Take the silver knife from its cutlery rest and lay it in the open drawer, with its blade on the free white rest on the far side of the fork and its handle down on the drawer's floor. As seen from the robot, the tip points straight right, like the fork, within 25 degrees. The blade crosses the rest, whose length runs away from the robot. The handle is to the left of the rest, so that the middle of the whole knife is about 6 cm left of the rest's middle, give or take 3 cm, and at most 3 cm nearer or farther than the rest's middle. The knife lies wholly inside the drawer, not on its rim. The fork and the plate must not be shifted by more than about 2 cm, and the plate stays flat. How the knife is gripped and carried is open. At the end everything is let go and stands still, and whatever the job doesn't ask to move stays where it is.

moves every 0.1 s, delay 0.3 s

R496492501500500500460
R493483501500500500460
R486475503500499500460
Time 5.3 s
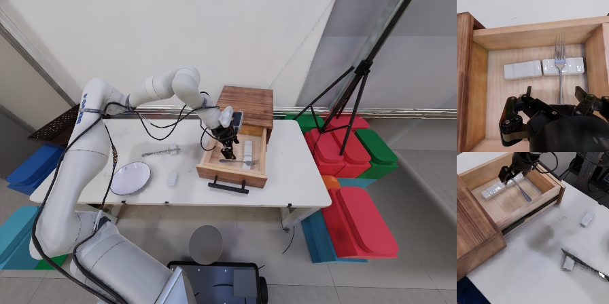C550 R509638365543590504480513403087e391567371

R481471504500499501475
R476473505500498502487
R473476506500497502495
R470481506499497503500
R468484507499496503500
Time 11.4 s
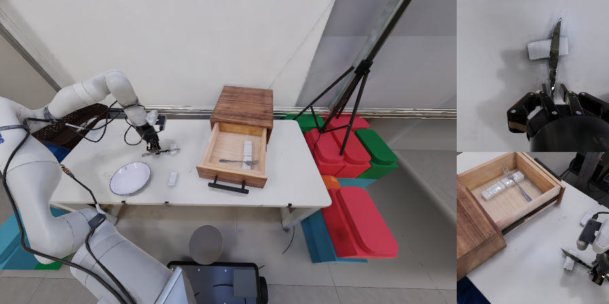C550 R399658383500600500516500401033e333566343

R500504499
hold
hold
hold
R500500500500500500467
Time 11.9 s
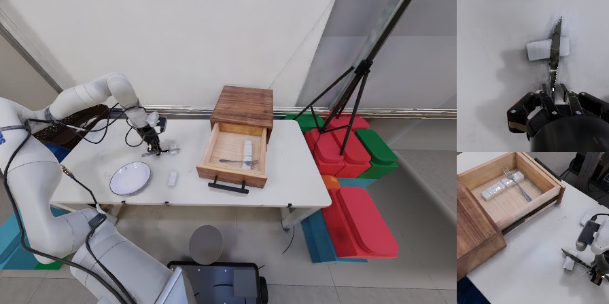C550 R399660383500600499516499401033e332567343

R500500500500500500467
R500500500500500500479
R500500500500500500491
R500500500500500500491
R500500500500500500491
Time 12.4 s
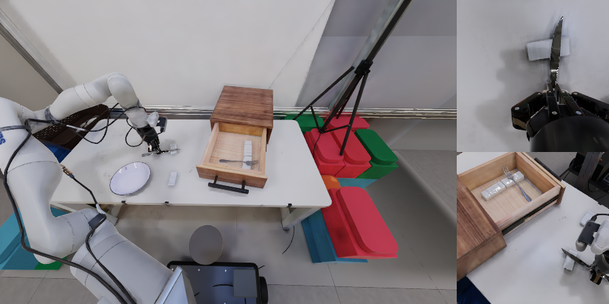C550 R399660383500600499516499401010e332567343

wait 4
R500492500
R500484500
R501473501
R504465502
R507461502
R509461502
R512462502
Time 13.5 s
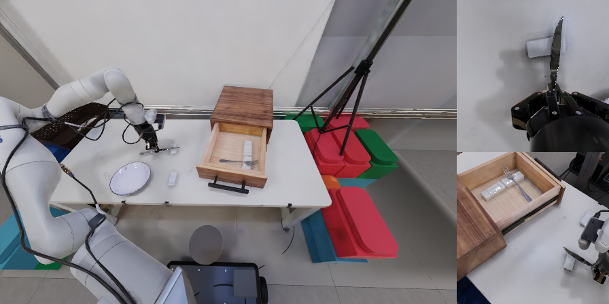C550 R398654383500600498516499401010e333565343

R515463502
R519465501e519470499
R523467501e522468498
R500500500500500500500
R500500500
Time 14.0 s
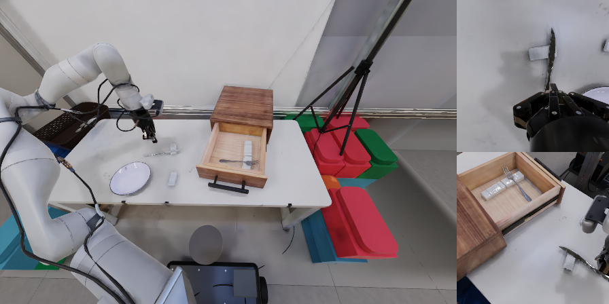C550 R403636383500600499516498401000e339556343

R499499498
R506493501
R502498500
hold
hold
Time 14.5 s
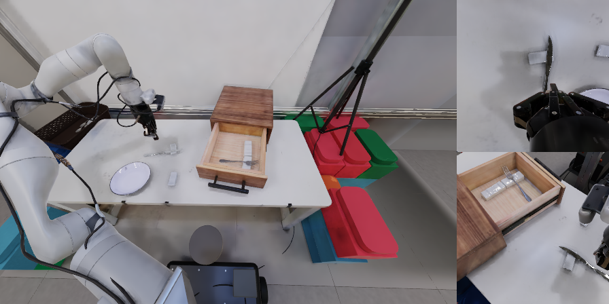C550 R406632383500600498516498401000e342551342

R495503499500501500532
R489508497501501500532
R488519497501502500525
R491526498501503500507
R495532499500504500500e490510498
R497535499500504500500e492510499
R498521499
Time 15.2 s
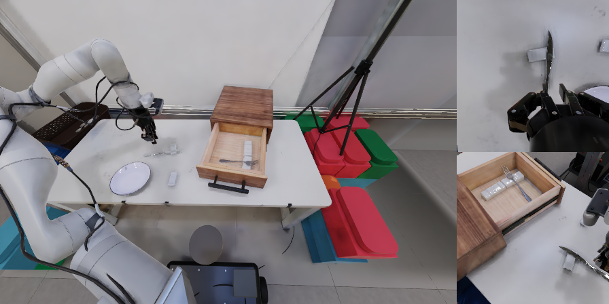C550 R403636382500600500514500401031e339553341

R499518499
R500520500500501500500
R499522499
R498513499
R499511499
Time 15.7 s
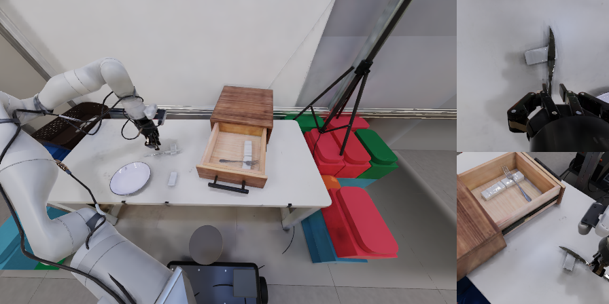C550 R403649382500600501509501400031e336557341

R500512500
R499512499
R499510499
R499508499
R499505499
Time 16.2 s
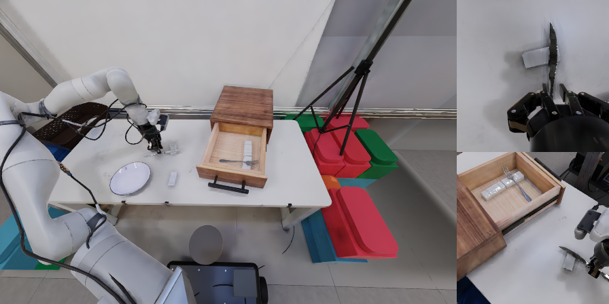C550 R403655382500600501508501400031e335560342

R499505500
R499506500
R499507499
R499506499
R500504499
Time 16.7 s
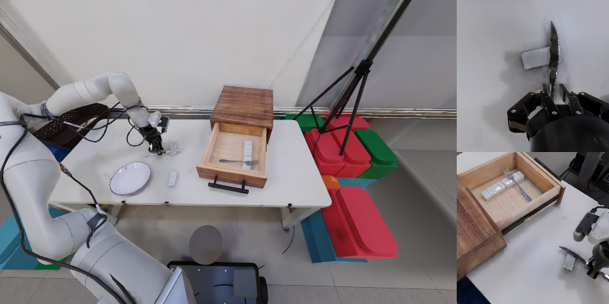C550 R403658382500600501508501400031e335561342

R500502500
R499501500
hold
hold
R498502499500501500491
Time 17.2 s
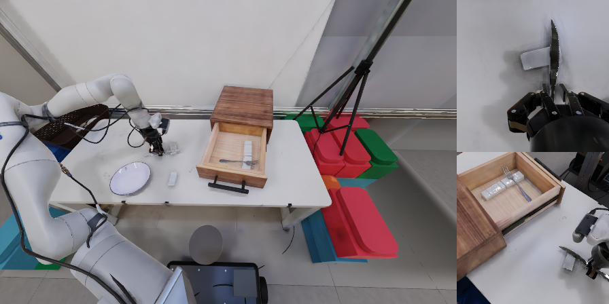C550 R403660382500600500508500400031e335562343

R496504499500502500491
R496503499500501500493
R498502500
hold
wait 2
R500500500499500500478
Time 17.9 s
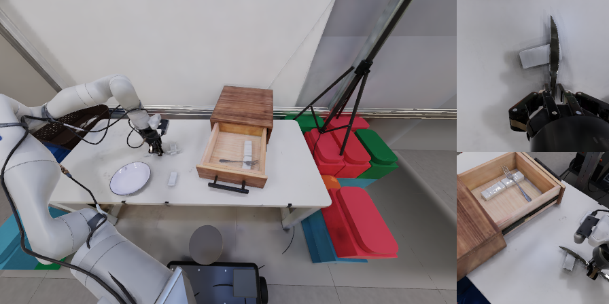C550 R401661382500600500507500400023e334563342

R500500500499500500478
R500500500500500500488
R500500499500500500491
R500500499500500500491
R500500500500500500491
hold
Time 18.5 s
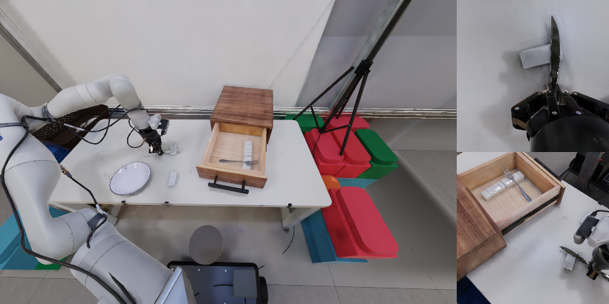C550 R401661382500600500507500400010e334563342

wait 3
R500492500
R500484500
R501473501
R504466502
R506462503
R508462502
R511462502
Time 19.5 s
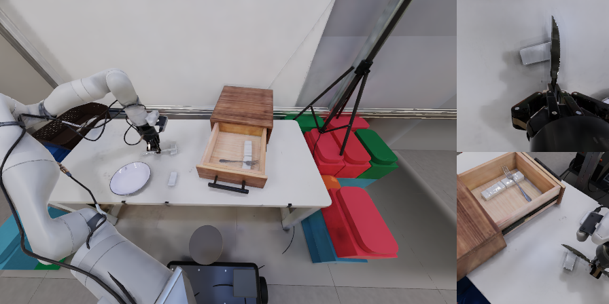C550 R401654381500600499507499400010e335560342

R514463502
R518465502
R521467502
R525471502
R529474502501502500491
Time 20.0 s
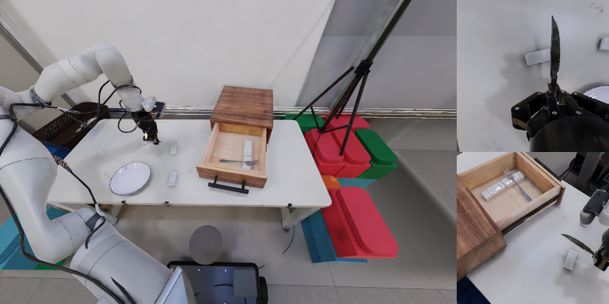C550 R405638382500600499508499400010e339552341

R532480502e530474502
R534484502e532475502
R535488502501502501491
R537491502500503501491
R538496501500503500491
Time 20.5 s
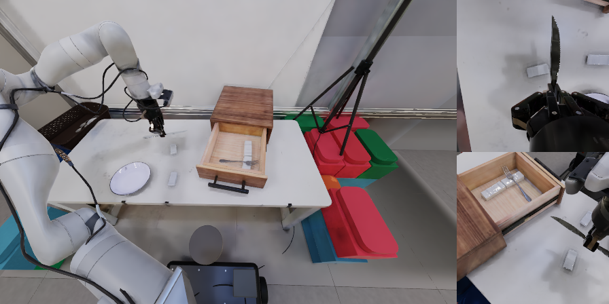C550 R417625382501600499506499400010e351542343

R538498501500503500491
R538499501500503500491
R539500502500503501491
R539501501500503501491
R539501500500503500491
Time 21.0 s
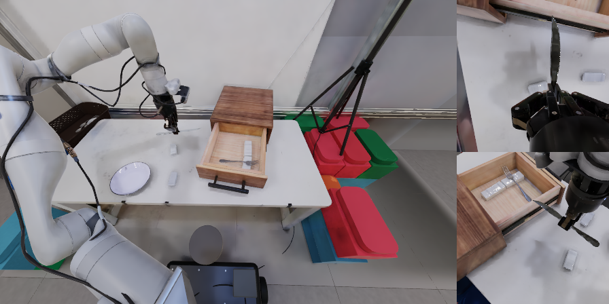C550 R437621383501600500502500400010e368535346

R538500500500503500491
R538500501501503501491
R539501501501503501491
R539501500500504500491
R539501500500503500491
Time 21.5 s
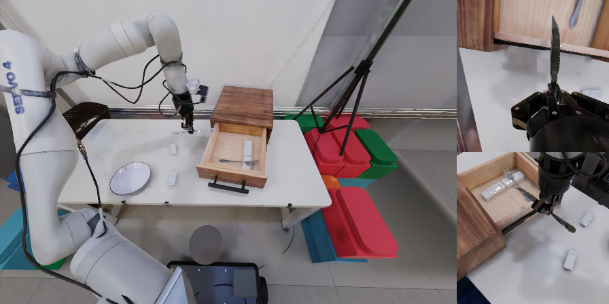C550 R453621383501600500499500400010e382532350

R538501500500503500491
R539501500500503500491
R539502500500503501491
R539503499
R539504498500503500491
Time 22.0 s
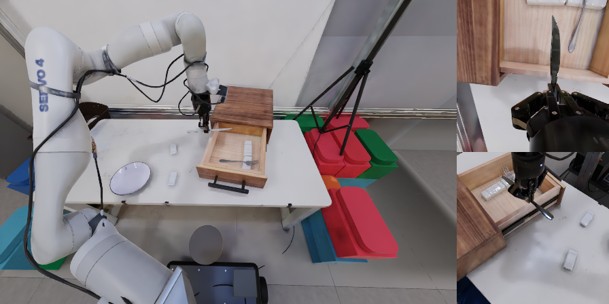C550 R473621384501600500494500400010e402532352

R539505499500503500491
R536505499
R524505498
R519505498
R518505500500501500491
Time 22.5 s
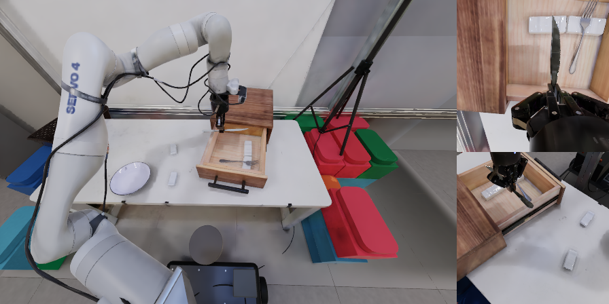C550 R492622385501600500490500400010e420534352

R519505500
R516505499
R511503499
R508504499
R507504499
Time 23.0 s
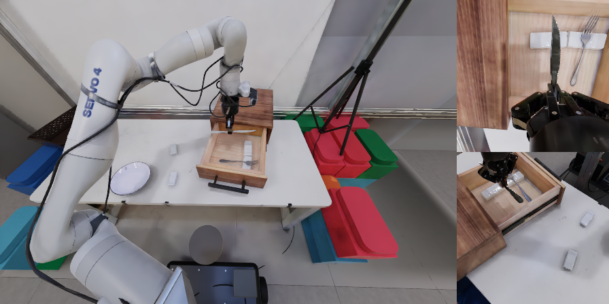C550 R501624385501600500489500401010e430537351

R507504499
R506503500
R506503500
R506503500
R506503500
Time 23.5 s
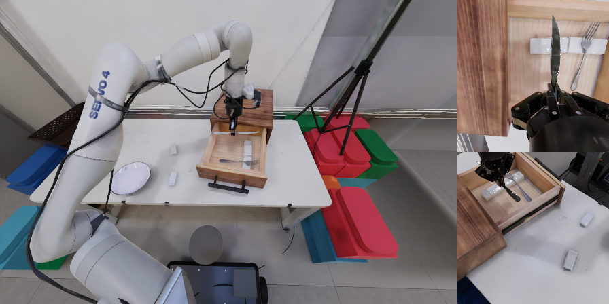C550 R504626385500600500489500401010e434538351

R504502500
R502501500
hold
hold
hold
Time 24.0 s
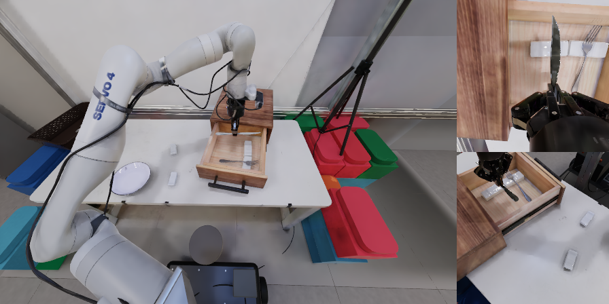C550 R506627385500600500489500401010e436540351

hold
R501508500
R500517500
R499527499
R498532500
R498533500
R498529500
R498523501
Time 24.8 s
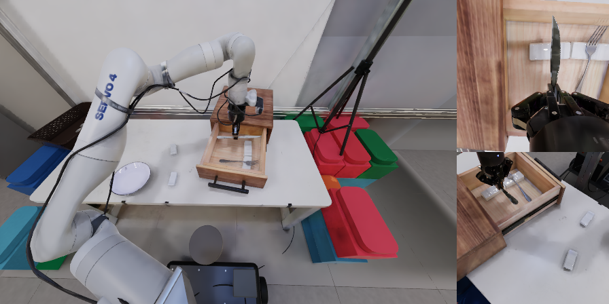C550 R508632384501600501489501401010e435541352

R498513501
R498510501
R498511501
R498512500
R498510500
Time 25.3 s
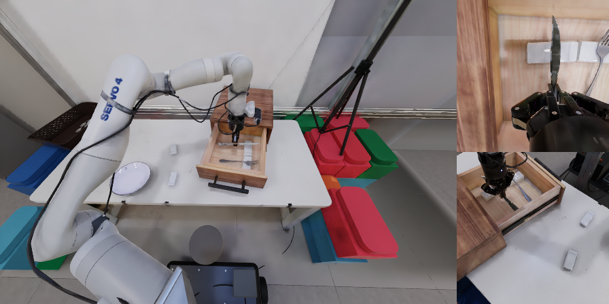C550 R508645384501600500489500401010e434546356

R499508501
R498505501
R498505500
R498505500
R499506501
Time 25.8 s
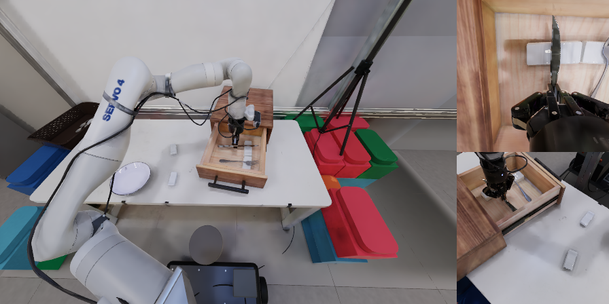C550 R508650384501600500489500401010e433547357

R498506501
R498504501
R498502500
hold
hold
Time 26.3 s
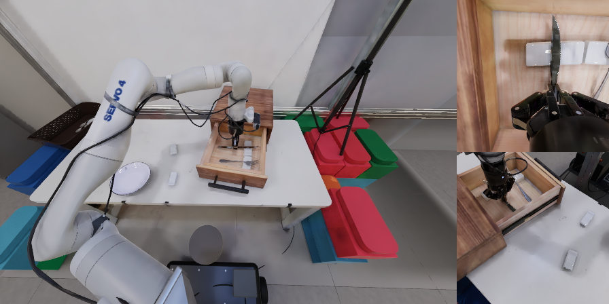C550 R507652384501600500489500401010e433548358

R499500501499500501540
R499500501499500501540
R500500500500500500540
R500500499500500500524
R499491500500500500511
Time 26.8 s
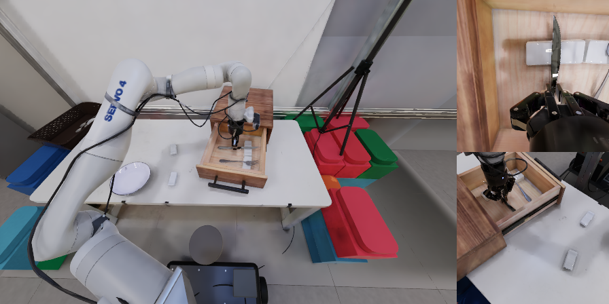C550 R507652384500600500489500401026e433548358

R500482501
R501468501
R502458500
R503451500
R503449499
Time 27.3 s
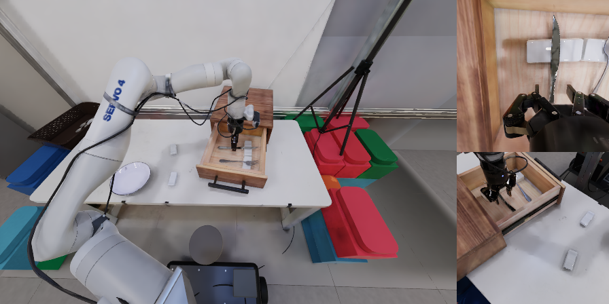C550 R506648384500600500489500401059e434547357

R503457499
R503465498
R502482498
R502494498
hold
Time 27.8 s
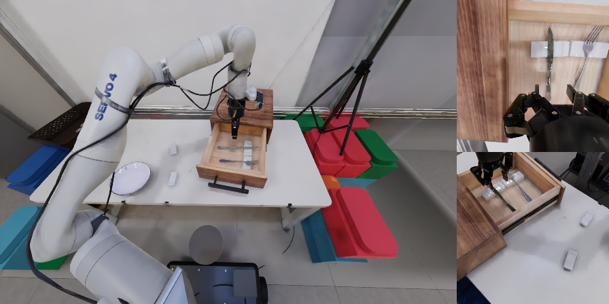C550 R507626385500600500489500401059e437540351

hold
hold
hold
hold
hold
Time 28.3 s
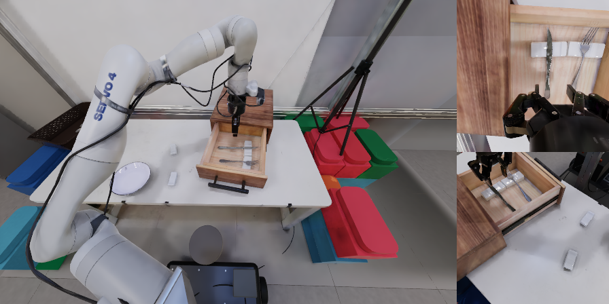C550 R507623385500600500489500401059e438539350

hold
hold
hold
hold
hold
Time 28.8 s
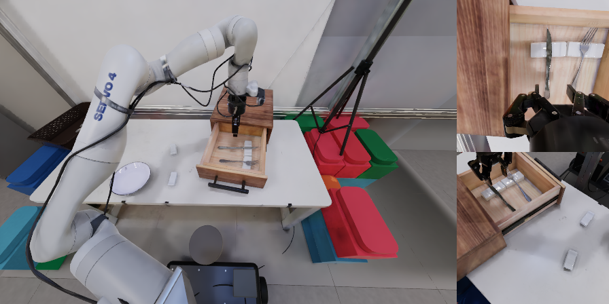C550 R507623384500600500489500401059e438539350

hold
hold
hold
hold
hold
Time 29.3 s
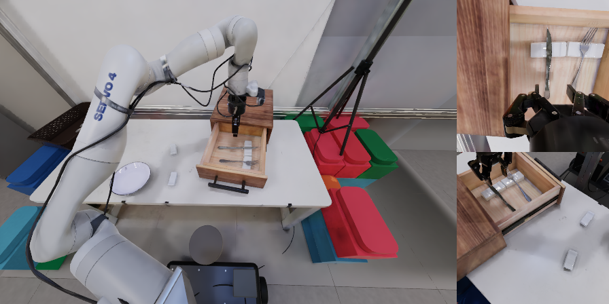C550 R507623384500600500489500401059e438539350

done
